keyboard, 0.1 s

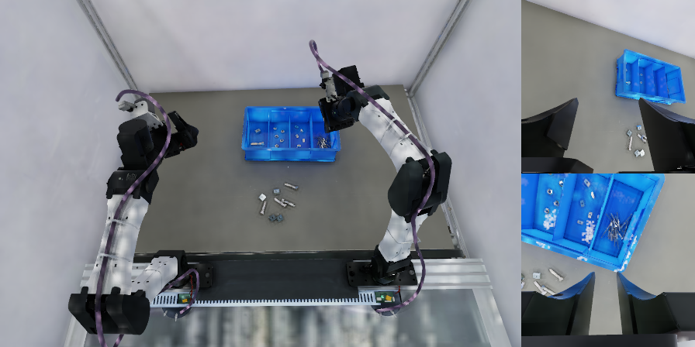R 198 767 577, -16 85 50, 95 0 31, 30. L -249 651 479, 13 37 92, 92 -39 3, 84. Camera 952, -4 88 47, 100 4 0

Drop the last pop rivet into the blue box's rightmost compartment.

esc
